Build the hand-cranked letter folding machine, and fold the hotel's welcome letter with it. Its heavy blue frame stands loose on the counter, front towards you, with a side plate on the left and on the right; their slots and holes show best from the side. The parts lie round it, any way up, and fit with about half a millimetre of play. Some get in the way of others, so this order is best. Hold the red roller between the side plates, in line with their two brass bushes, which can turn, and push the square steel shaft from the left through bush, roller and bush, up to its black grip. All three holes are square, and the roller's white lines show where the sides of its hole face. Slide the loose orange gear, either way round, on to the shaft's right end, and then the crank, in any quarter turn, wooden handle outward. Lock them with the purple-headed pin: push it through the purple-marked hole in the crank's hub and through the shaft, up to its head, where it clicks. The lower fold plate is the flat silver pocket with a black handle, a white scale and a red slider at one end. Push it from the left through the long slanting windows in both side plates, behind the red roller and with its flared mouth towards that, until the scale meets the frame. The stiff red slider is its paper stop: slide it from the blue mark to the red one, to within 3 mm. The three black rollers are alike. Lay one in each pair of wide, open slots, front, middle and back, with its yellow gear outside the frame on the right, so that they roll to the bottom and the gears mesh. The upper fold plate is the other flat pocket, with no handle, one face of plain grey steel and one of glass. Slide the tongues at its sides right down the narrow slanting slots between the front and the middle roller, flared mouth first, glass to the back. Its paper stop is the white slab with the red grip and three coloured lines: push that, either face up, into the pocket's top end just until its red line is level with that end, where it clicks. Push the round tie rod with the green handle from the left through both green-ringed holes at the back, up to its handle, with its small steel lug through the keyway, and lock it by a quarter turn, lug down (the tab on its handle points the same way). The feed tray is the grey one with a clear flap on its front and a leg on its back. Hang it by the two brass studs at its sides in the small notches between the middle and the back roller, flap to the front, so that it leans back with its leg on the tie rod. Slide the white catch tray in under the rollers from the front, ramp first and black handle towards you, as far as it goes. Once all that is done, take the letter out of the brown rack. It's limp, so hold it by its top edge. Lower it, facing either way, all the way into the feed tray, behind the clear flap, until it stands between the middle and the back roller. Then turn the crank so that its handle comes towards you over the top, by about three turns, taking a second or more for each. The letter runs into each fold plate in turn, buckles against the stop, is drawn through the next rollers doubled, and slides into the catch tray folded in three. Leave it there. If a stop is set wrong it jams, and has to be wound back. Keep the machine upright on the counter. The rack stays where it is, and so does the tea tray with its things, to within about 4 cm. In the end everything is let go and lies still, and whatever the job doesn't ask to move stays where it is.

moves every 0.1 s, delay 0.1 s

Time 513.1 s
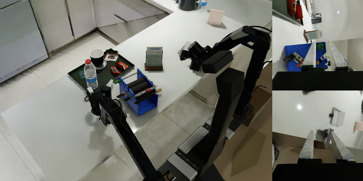C549 R578748519483571568535440572040 L467756486532495595503400494028

R523504508501512496500
R520505506500510497500
R522505508501512497500
R524505508501512496500
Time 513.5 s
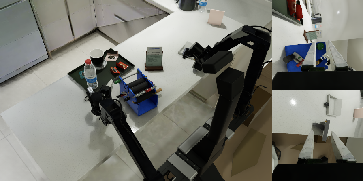C549 R587748522498570572546437563040 L467756486532495595503400494028

R514505504500507497500
R512503504500506498500
R512503504500507498500
R513503504501506498500
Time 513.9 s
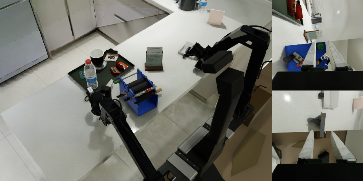C549 R593749524507569572551436557040 L467756486532495595503400494028

R510503504501505498500
R509503503500505499500
R508503503500504498500
R509503503500504498500
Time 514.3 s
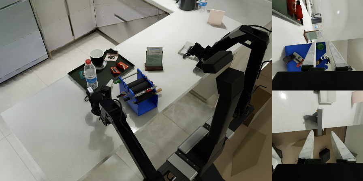C549 R596750525512569572553435554040 L467756486532495595503400494028

R508503503500505499500
R506502502500503499500
R503501501
hold
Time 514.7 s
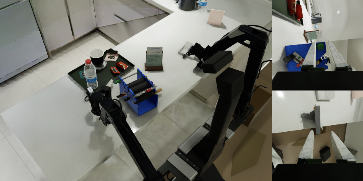C549 R598751526515568571555434552040 L467756486532495595503400494028

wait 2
R503513509
R505524516
R507529515
R507525512
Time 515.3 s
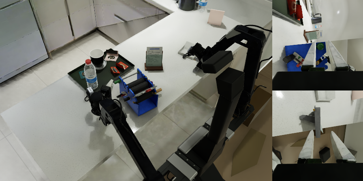C549 R599757531516568572554433551040 L467756486532495595503400494028

R505519511
R504515509
R503513507
R502509505
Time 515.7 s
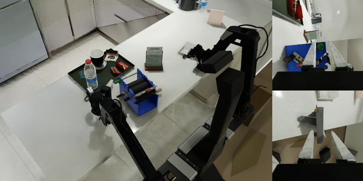C549 R601762534516568572554433551040 L467756486532495595503400494028

R501507504
R501506505
R501507505
R502507505
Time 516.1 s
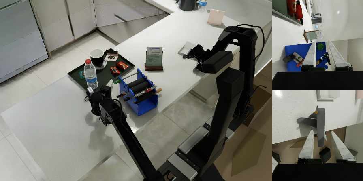C549 R601765536516568572554433551040 L467756486532495595503400494028

R502507505
R501506503
R501504501
hold
